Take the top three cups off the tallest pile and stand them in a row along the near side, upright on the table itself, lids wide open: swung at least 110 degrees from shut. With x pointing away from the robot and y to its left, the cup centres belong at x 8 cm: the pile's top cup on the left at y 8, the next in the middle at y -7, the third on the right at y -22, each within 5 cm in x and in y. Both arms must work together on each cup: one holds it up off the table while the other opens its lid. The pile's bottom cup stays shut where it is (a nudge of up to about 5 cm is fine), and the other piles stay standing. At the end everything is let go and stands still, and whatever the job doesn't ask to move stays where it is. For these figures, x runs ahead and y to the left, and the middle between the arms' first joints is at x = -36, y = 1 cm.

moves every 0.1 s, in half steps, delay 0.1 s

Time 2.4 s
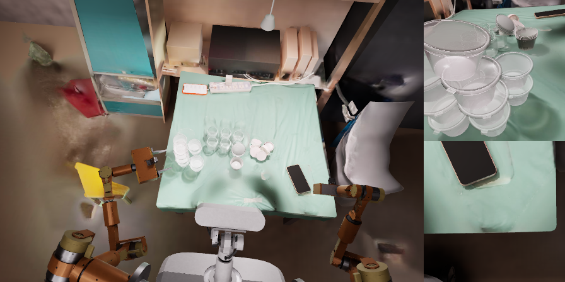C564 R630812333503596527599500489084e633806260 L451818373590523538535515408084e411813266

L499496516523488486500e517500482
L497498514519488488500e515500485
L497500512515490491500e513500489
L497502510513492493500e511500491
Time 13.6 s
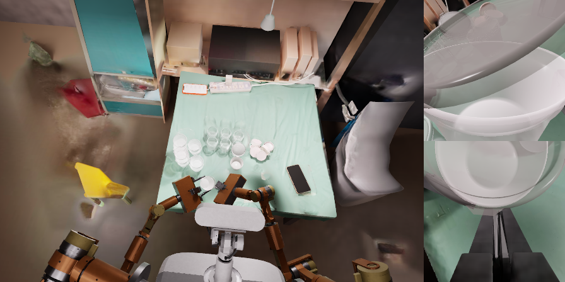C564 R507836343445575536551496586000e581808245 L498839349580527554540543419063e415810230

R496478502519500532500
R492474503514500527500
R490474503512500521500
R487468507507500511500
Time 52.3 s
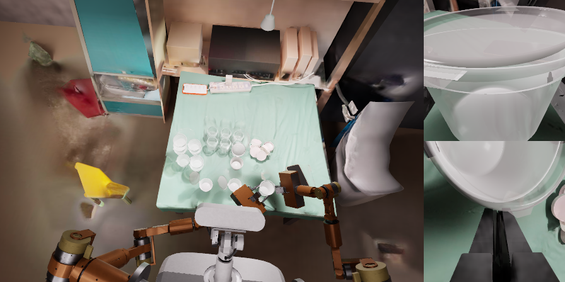C564 R580831343462586534478456587000e635808250 L568835340576524561562506421058e432804279

R494478499492500523500
R492480499489500531500
R488480497487500533500
R486476495485500533500
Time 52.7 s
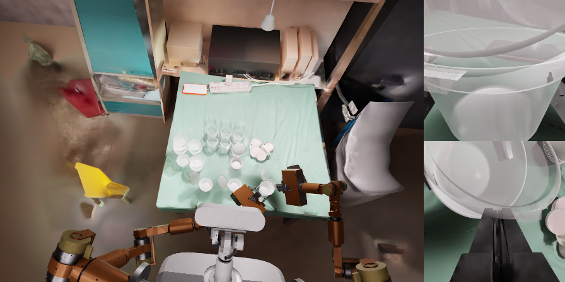C564 R578825343446579529486458590000e634808251 L568835340576524561561506421058e432804279

R483474493488500527500
R481474494492500523500
R473472492492500519500
R469470491493500517500
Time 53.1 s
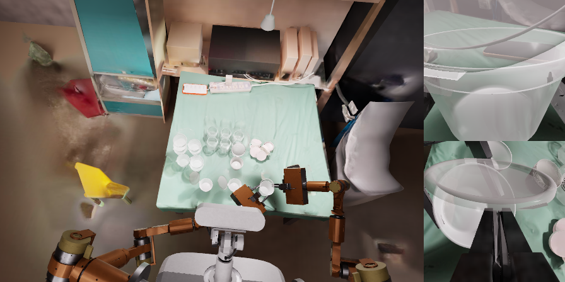C564 R574820341432570522493464593000e631809251 L568835340576524561561506421058e432804279

R473476492497500510500
R477484492
R477486492500500502500
R479488494
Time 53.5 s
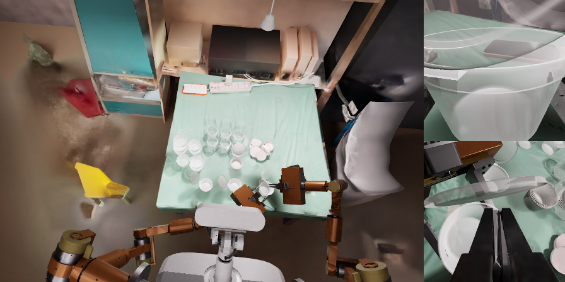C564 R568815340427565521496466594000e627809252 L568835340576524561561506421058e432804279

R477492492498498502500
R475496490
R475498490500500502500
R475498490
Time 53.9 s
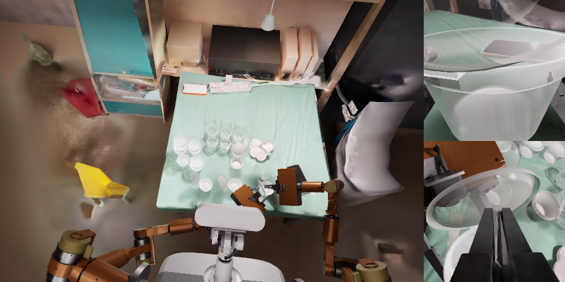C564 R563814338426564520496466594000e625810252 L568835340576524561561506421058e432804279

R481498492498500502500
R481500492
R477504490498500502500
R477506492
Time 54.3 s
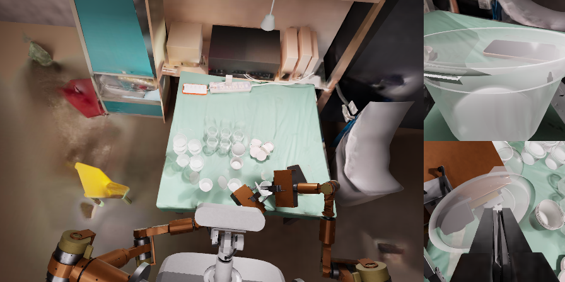C564 R559814336425564520497467594000e622810251 L568835340576524561562505421058e432804279

R488502495
R496498496
R505486493
R515476491
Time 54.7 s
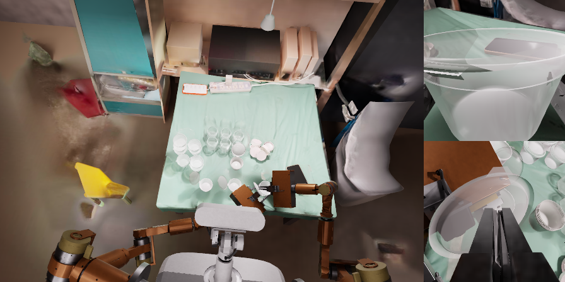C564 R558814336426564520498467594000e621810250 L568835340575525561562505422058e431804279

R535454489
R551438487
R557432489
R555434487
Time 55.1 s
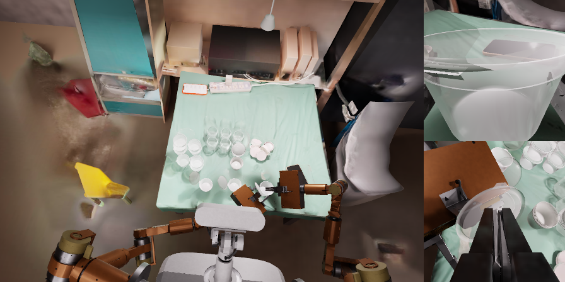C564 R564804332425563519497468595000e625809253 L568835340576524561561506421058e432804279

R534462493e533490515
R508492499e518496500
hold
hold
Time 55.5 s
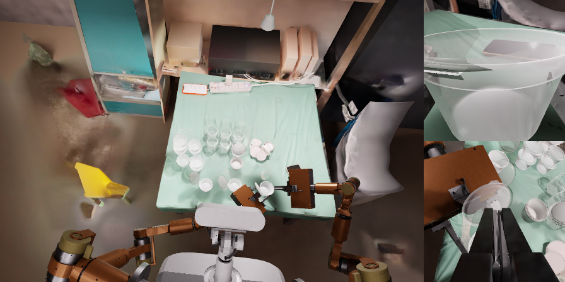C564 R571796331425563519496467594000e630808257 L568835340576524561561506421058e432804279

hold
R504500500500500502540 L500512504502498498500
R510500497500500502540 L503524506501494494500
R508500497500500500540 L502518502500496496500
R508500499500500500540 L502520502500498498500e510496505
